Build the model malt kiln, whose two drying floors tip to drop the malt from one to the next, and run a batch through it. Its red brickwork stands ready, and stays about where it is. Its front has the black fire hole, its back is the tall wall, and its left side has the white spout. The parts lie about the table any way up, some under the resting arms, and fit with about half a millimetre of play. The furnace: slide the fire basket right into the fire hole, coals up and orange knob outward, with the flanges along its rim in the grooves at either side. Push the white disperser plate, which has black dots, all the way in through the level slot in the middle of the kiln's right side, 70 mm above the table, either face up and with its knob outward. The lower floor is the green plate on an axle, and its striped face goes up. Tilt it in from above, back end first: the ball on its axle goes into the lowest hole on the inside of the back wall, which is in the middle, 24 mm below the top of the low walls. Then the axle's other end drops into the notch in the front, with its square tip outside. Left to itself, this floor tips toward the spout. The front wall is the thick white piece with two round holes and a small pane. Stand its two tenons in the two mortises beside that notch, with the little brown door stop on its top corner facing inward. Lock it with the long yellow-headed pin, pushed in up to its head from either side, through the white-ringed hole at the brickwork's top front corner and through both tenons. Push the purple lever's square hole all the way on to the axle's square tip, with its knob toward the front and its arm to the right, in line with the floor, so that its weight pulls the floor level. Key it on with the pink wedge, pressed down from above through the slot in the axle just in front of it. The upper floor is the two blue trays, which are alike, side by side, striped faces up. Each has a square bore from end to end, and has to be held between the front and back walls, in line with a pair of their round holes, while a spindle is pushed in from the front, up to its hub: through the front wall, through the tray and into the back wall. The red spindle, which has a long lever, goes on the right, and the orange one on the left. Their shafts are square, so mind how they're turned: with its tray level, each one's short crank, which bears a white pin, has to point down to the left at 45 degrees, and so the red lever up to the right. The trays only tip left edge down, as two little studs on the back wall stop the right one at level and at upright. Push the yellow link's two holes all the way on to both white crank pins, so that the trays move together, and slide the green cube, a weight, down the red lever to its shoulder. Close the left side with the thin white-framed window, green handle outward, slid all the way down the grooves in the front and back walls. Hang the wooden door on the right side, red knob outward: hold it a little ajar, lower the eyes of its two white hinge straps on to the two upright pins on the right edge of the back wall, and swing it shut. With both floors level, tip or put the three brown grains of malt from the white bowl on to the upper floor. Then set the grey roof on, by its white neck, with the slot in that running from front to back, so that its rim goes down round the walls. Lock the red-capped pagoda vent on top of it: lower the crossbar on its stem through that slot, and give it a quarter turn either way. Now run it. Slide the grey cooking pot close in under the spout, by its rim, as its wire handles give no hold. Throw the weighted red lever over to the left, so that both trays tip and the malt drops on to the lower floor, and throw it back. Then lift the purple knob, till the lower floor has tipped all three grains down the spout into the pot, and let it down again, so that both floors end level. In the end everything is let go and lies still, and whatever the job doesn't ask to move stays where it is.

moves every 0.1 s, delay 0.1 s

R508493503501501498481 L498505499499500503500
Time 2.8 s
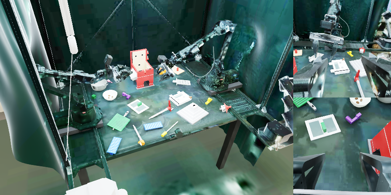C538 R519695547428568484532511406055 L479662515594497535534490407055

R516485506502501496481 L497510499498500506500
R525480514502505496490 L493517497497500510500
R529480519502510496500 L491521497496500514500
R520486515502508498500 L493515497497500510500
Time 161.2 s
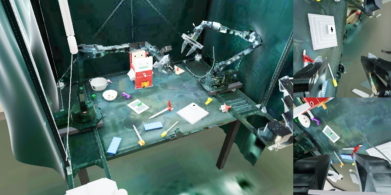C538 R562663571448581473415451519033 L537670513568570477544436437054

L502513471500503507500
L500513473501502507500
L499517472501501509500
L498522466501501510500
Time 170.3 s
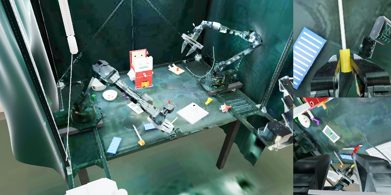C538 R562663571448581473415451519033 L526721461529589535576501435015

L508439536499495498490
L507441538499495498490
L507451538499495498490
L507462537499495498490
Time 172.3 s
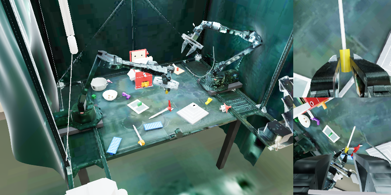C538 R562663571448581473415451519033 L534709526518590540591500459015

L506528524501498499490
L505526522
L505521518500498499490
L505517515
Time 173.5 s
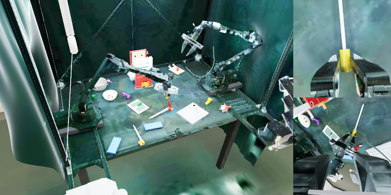C538 R562663571448581473415451519033 L536726536517590540592499462015

L499507502
L499504501
hold
hold
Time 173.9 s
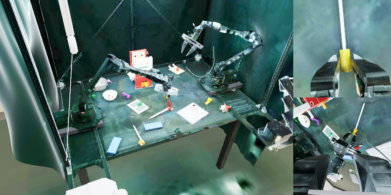C538 R562663571448581473415451519033 L536728537517590541592499462015

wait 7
L500501501
L500503501498501499490
L499505501
L498506502497502500490
L499506501
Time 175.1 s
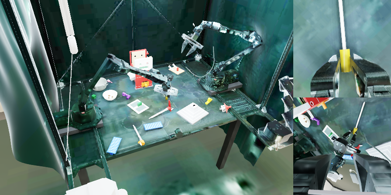C538 R562663571448581473415451519033 L536730537518590538592498462015

L500507500
L500509500
L499510499
L499507499
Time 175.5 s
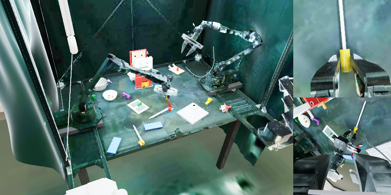C538 R562663571448581473415451519033 L536731538519591538592497461015

L500500500500500500490
L500500500
hold
hold
L500500500500500500540
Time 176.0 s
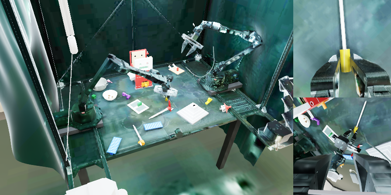C538 R562663571448581473415451519033 L536731538519591538592497461015

L500501499500500500540
L501500499500500500532
L500501499500500500512
hold
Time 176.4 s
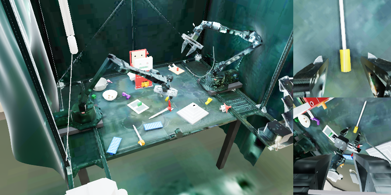C538 R562663571448581473415451519033 L536731538519591538592497461054

hold
L499494496
L497486493
L496474490500503500500
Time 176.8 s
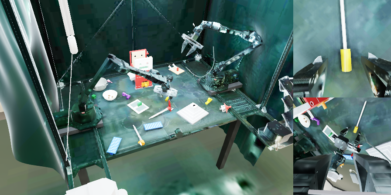C538 R562663571448581473415451519033 L535732538518591538592498461054

L498462486501507500500
L500462488501514501500
L502467492502519502500
L502472496502521502500
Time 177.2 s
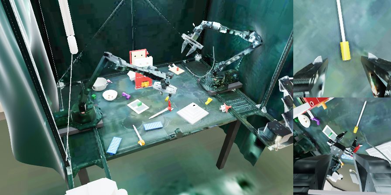C538 R562663571448581473415451519033 L534722535520591536586501449054

L502473499502521502500
L502474501502521502500
L502474503502520502500
L501474503502520502500
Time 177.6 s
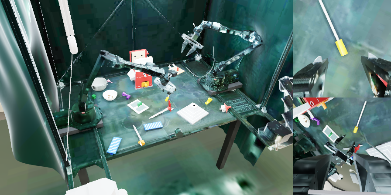C538 R562663571448581473415451519033 L534716534524592531568507427054

L502473503502520501500
L504472503502520501500
L505473504502520501500
L505476503502520501500
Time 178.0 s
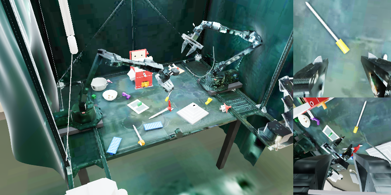C538 R562663571448581473415451519033 L534711535526593525545511411054

L505479503502520500500
L505483502502520500500
L505485503502520500500
L504486503502520501500
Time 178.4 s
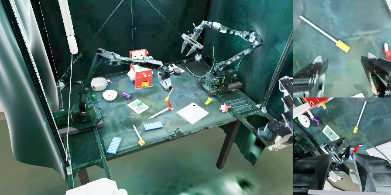C538 R562663571448581473415451519033 L534709535528594520519515403054

L505487503502520501500
L505488503502520501500
L505490503502520501500
L504493503501520501500
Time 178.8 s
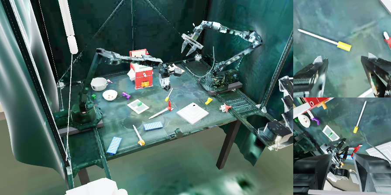C538 R562663571448581473415451519033 L534706536529595514492517402054

L503496503501520502500
L504497503501520503500
L504497502501521503500
L504498501501521503500
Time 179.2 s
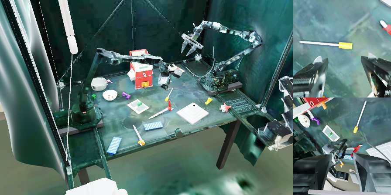C538 R562663571448581473415451519033 L535706537528596508464518408054

L504497502501520502500
L504497502501520502500
L504497502501520503500
L504497502501520503500
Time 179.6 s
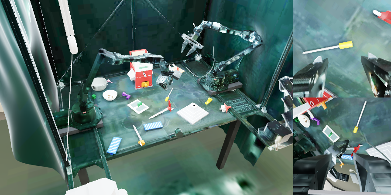C538 R562663571448581473415451519033 L535706538524597503440518422054

L503498502501520503500
L503497502501521503500
L503498502501521503500
L503497502501520503500
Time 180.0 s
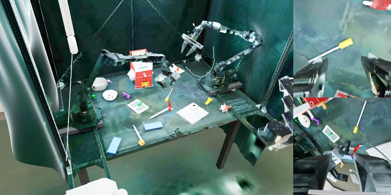C538 R562663571448581473415451519033 L536706538519598499421515441054

L503498502501520503500
L503499502501521503500
L503500502501521502500
L503503501501521502500
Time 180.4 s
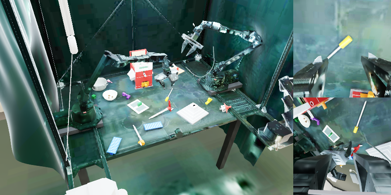C538 R562663571448581473415451519033 L536706539514599497407512465054

L503505501501520503500
L503506502502520503500
L503506502502521503500
L503505501501521503500
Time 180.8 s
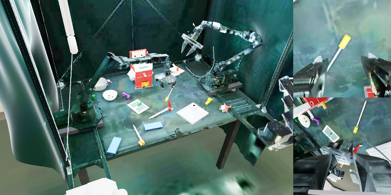C538 R562663571448581473415451519033 L537709540508600496401508491054

L503504500501521503500
L503504500501521503500
L503503499502522503500
L503505499502521504500
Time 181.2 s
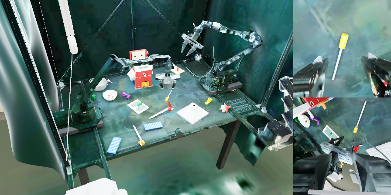C538 R562663571448581473415451519033 L537712541502600497402503517054

L503507498502521503500
L504510496500515502500
L504510495500508500500
L504509494500503500500
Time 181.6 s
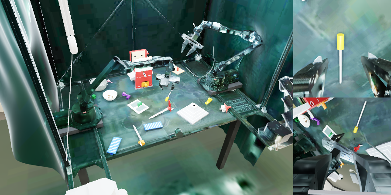C538 R562663571448581473415451519033 L537715541498600498406499534054

L503508494
L502509492499503500500
L501510493
L502509493499503500500
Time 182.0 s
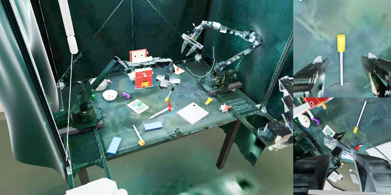C538 R562663571448581473415451519033 L537718541498600499406499535054

L502507493
L502504493
L502502493
L501502494
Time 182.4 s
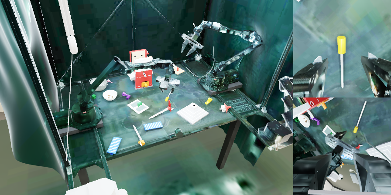C538 R562663571448581473415451519033 L537720541498600499407499535054

L501501494
L501501494
L501501494
L501500496
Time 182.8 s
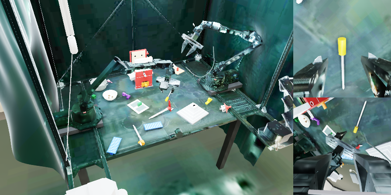C538 R562663571448581473415451519033 L537720540498600499407499537054

hold
hold
hold
hold
L500502501500500500482
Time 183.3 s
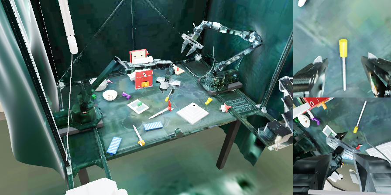C538 R562663571448581473415451519033 L537720540498600498407499537054

L501505500500500500482
L500505501500500500490
L500508501
L499510501
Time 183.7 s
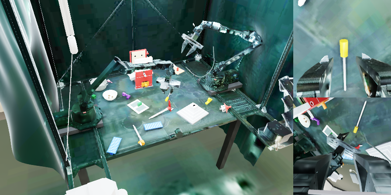C538 R562663571448581473415451519033 L538721540499600498407499537037

L499508501
L500509500
L500509501
L499509500
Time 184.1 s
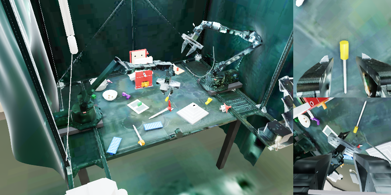C538 R562663571448581473415451519033 L538723540499600498407499537037

L499509500
L499509501
L499509501
L500509500
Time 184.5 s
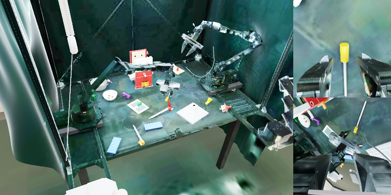C538 R562663571448581473415451519033 L538726540499600498407499537037

L500509500
L499508501
L499509499
L500509500
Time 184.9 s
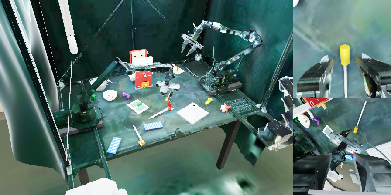C538 R562663571448581473415451519033 L538728540499600498407499537037

L499511500
L499511500
L500511500
L500511500
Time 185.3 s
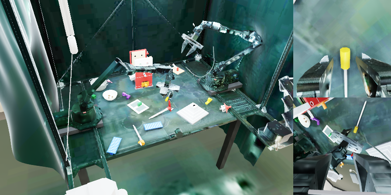C538 R562663571448581473415451519033 L538730540499600498407499537037

L500508500
L499506499
L499504500
L500502500
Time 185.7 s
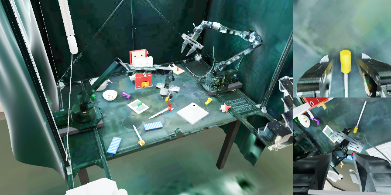C538 R562663571448581473415451519033 L538732540499600498407499537037

hold
hold
hold
hold
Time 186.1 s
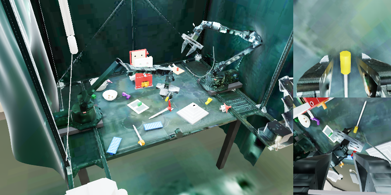C538 R562663571448581473415451519033 L537733539498600498407499537037

hold
hold
L500499501500501500463
L500499501500500500463
L500499501500500500477
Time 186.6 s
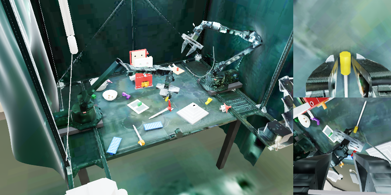C538 R562663571448581473415451519033 L537733539498600498407499538015

L501499500500500500485
L501499501500500500485
L500500500500500500485
hold
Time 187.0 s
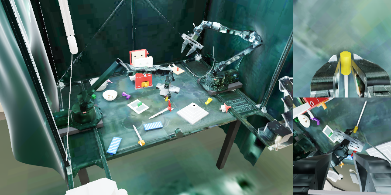C538 R562663571448581473415451519033 L538733540498600498407499538015

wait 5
L499490500
L500481499
L485473497501499503490
L472465495502497506490
L463469493502496508490
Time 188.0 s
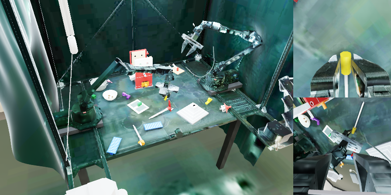C538 R562663571448581473415451519033 L533728539493600498407494537015

L460477491502496509490
L459484491502496509490
L458486491503496509490
L458487490503496509490
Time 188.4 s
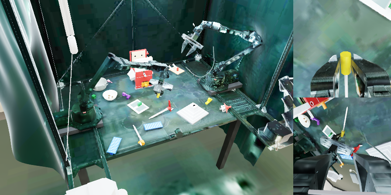C538 R562663571448581473415451519033 L519722536482598500407483532015

L458488490503497509490
L458489490502497509490
L457490491502497508490
L457490491503497508490
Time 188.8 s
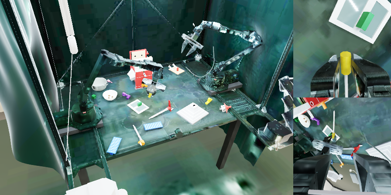C538 R562663571448581473415451519033 L504719532471596501408472528015

L457492492503498509490
L457493492504498509490
L456494492504498509490
L455497497505500511490
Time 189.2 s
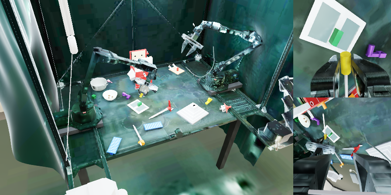C538 R562663571448581473415451519033 L490717530462592504411462524015

L455499501506501512490
L458501504507501512490
L459502509509503513490
L459502514510505515490
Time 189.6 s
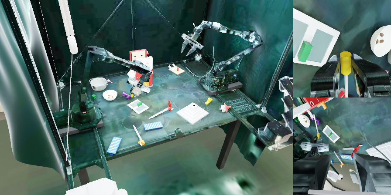C538 R562663571448581473415451519033 L476717531450586512417449522015

L470502511508504512490
L470500513509504513490
L465499516511506515490
L460497519512508517490
